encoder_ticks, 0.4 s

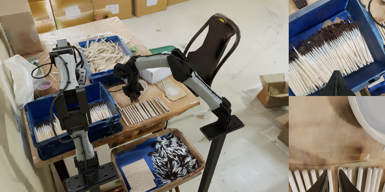R joints 41 143 121 -66 0 41, 369 -10 32, 2 2 -100, 1 -100 -2, 15. L joints -7 83 87 -72 7 17, 314 268 271, 36 -17 -91, -43 -90 0, 0. Camera -587 363 981, 68 -31 -67, -42 -91 0
2511,3678,3429,1293,2047,2509,15,1966,2988,3039,1233,2132,2237,0

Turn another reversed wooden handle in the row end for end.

2505,3683,3434,1289,2046,2500,15,1966,2988,3039,1233,2132,2237,0
